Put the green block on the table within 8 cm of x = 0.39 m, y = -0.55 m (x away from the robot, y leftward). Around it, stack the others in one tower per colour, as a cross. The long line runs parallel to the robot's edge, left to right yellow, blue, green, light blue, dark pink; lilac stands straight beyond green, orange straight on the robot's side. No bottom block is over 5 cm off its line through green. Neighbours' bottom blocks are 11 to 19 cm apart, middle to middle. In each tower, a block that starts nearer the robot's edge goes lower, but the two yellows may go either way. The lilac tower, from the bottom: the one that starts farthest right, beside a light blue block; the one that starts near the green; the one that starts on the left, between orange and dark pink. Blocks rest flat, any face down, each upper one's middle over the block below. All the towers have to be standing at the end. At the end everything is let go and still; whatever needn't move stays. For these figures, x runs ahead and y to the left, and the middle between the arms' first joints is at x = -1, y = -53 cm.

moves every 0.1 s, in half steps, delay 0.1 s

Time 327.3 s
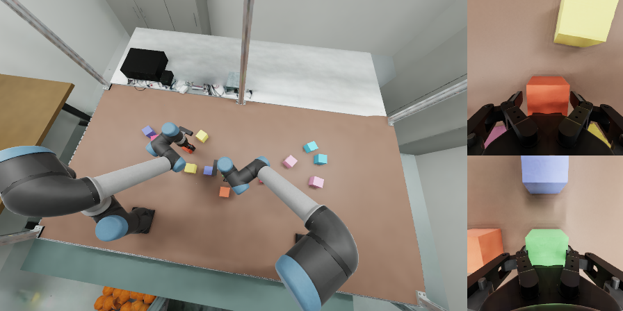C574 R489733282500600500513500599052 L417734329500600500590500457083

R500502500500500500534 L504500499500502500460
R500502500500500500525 L504498501500502500460
R500500500500500500513 L504498501500502500460
L504498501500500500460
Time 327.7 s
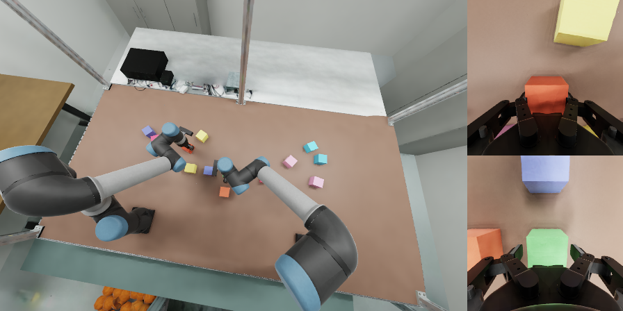C574 R489733282500600500513500599085 L417734329500600500590500456053

L502500500500500500460
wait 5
R500490500 L502488500
R500482500 L502476500
R500474500 L502466500
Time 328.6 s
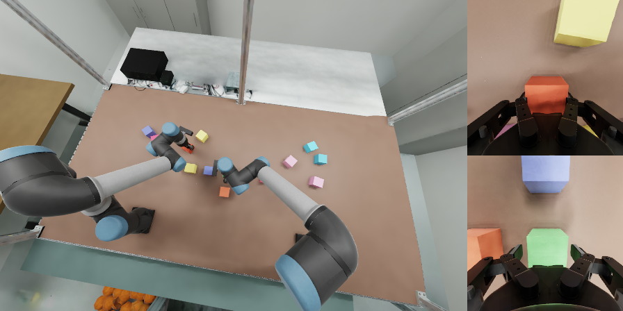C574 R489732282500600500513500599085 L417732329500600499590500457053

R500472500 L502464500
R498470502 L502462500
R498474502 L502464500
R498474502 L504464501
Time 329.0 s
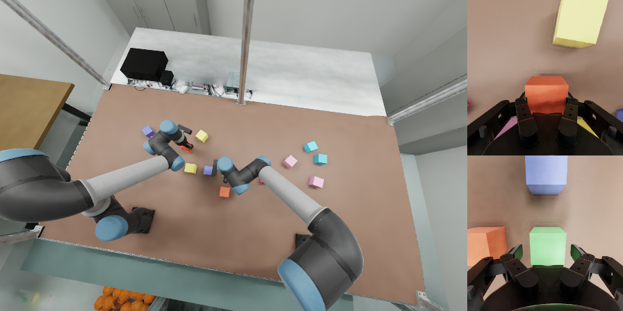C574 R489728282500600500513500599085 L417727329500600499590500457053

R498472502 L504464501
R498470502 L504462501
R498470502 L502462500
R498470502 L502462500
